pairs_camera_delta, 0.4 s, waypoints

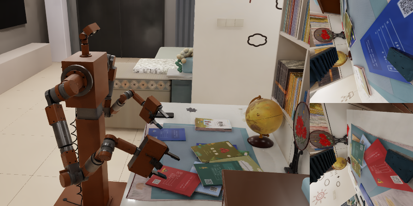R 63 268 1355, 82 45 36, -53 83 18, 88. L 51 115 1994, 69 63 -35, -36 73 58, 88. Base. Head 0 52. Camera 877, 0 -94 -34

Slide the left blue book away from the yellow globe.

R: position x=+0 y=+0 z=+0 | L: position x=+18 y=+3 z=-7 rotation rx=+1.1 ry=-0.3 rz=+0.9 grip=+1 | head pan=+0.0 tilt=-0.1
